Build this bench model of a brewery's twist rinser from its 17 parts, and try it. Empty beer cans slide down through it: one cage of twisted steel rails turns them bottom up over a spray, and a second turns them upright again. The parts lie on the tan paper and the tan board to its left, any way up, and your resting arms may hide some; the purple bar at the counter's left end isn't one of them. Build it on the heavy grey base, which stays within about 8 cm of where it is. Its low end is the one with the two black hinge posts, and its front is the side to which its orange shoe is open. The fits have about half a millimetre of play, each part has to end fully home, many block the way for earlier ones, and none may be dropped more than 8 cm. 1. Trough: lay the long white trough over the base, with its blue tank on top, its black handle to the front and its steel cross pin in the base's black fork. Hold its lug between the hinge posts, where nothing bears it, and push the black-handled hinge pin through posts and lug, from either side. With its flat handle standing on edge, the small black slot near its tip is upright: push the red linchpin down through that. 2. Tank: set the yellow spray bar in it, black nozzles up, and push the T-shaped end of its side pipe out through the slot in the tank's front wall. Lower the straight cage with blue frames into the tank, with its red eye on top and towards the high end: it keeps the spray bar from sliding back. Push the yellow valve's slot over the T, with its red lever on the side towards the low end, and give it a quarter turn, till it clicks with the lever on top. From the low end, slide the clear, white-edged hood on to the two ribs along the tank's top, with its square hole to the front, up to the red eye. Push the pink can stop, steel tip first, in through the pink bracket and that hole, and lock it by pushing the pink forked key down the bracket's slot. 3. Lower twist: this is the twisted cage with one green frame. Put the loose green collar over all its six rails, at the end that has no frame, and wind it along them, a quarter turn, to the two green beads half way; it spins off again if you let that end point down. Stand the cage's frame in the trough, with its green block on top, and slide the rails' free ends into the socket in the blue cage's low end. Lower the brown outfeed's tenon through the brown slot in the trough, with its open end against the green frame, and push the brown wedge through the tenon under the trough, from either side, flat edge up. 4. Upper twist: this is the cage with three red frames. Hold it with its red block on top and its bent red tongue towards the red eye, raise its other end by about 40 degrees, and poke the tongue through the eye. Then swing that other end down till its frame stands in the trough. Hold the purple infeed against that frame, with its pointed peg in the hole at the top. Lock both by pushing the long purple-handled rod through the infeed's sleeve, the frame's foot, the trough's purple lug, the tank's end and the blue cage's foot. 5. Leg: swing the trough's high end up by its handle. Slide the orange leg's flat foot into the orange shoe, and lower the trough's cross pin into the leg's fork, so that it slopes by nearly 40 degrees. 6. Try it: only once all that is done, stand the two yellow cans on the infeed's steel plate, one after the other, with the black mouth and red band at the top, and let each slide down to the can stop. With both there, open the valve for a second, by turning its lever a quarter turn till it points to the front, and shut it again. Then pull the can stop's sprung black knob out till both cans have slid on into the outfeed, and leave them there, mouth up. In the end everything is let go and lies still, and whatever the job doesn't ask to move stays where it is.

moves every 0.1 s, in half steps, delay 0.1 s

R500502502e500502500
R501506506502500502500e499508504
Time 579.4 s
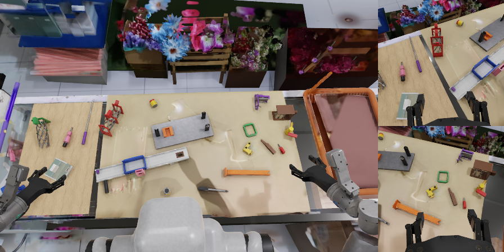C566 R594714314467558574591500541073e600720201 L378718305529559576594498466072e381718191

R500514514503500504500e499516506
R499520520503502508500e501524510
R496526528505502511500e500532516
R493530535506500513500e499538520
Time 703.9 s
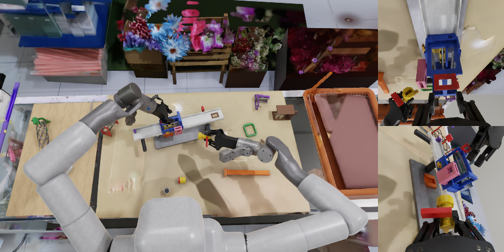C566 R512749351412528538506427568020e614700266 L478738369548587513474500596037e400668295

R466504482457526535490e501510496
R474514483460524527490e500510498
R482520484463522522490e501508496
R486520482467518518490e501508496
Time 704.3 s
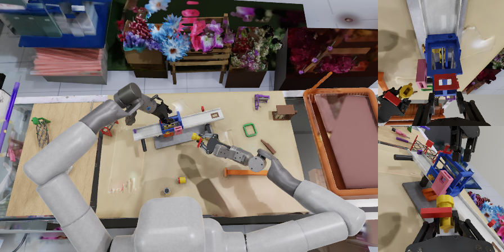C566 R506749349415520549537455581020e614701265 L478738369548587513474500596037e400668295

R490520483474514513490e501506496
R492516485481510508490e500504498
R495512489487506504490e500502498
R499506494494502501490e500502500
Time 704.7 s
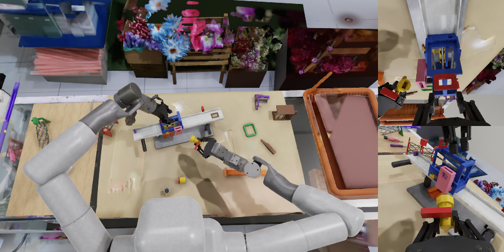C566 R505753346419522554548472583020e614702265 L478738369548587513474500596037e400668295

R500504498
hold
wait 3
R494500497498500502490e499502504
R485498494493498507490e497504510
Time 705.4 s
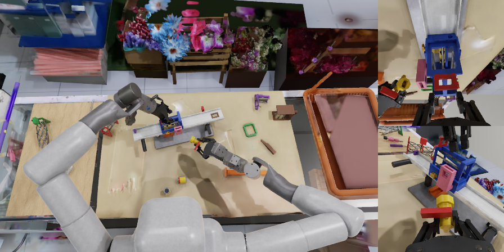C566 R505753346419523554549474583020e614703265 L478738369548587513474500596037e400668295

R471496488488498517490e494508517
R460492485481498524490e491512525
R452492482474498529490e488518531
R444486481471498535490e486526534
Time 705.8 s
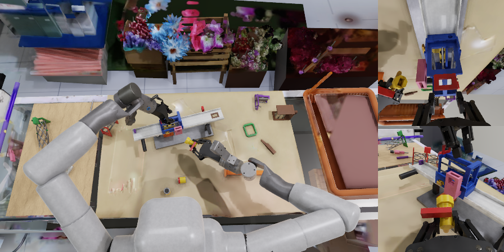C566 R498752344416517551550491586020e613705269 L478738369548587513474500596037e400668295

R438486482467500540490e483536538
R438484484460502545490e479544538
R439482488455504549490e475550535
R446484495453506551490e474558531
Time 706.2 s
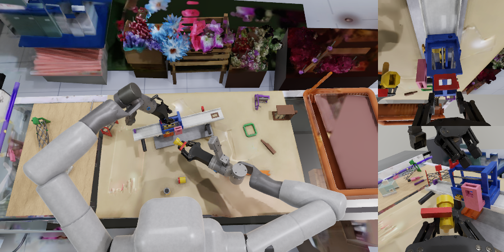C566 R486748342413504550549530582020e609712276 L478738369548587513474500596037e400668295

R452488500451510550490e471564524
R461496507449514550490e469570518
R470504512447516550490e466572510
R478514515448518546490e467572502
